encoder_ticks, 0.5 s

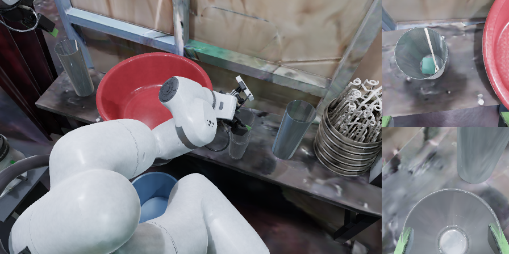R joints -29 -50 66 -170 5 158 73, 393 -345 206, 51 -48 -72, -68 -73 0, 62. L joints -2 -62 -11 -160 -7 126 -4, 346 324 386, 47 -2 -88, -1 -100 1, 86. Camera -213 -433 982, 54 24 -81, 40 -92 0
1720,1483,2793,111,2101,3850,2876,62,2022,1338,1928,225,1966,3482,2000,86

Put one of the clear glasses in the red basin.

1741,1466,2757,121,2102,3819,2850,22,2022,1338,1928,225,1966,3482,2000,86
